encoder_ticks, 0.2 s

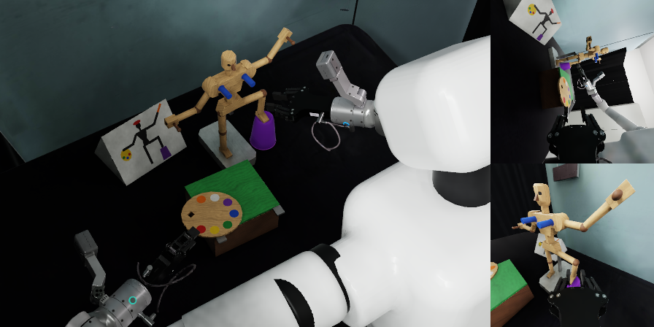R joints 43 47 -73 -88 57 -9 -5, 558 -69 143, 76 61 -25, 64 -77 7, 26. L joints -41 78 87 -87 -115 21 -60, 330 245 127, 44 -89 -11, -14 -19 97, 34. Camera -246 435 1118, 55 -29 -79, -46 -89 1
2540,2583,1218,1050,2693,1945,1991,26,1582,2934,3032,1060,745,2287,1370,34

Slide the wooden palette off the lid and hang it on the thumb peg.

2540,2583,1218,1050,2693,1945,1991,26,1645,2846,3054,1163,622,2292,1302,30
